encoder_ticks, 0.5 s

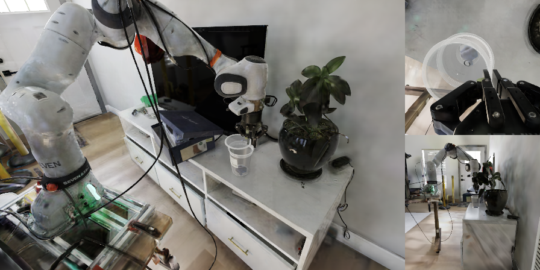R joints -7 44 -40 -102 47 133 102, 498 -436 689, 12 3 -99, 13 -99 -1, 11. Camera -203 -629 1168, 73 45 -52, 48 -88 -9
1972,2552,1588,893,2578,3558,3204,11

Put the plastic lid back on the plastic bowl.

1963,2579,1595,932,2582,3552,3215,0
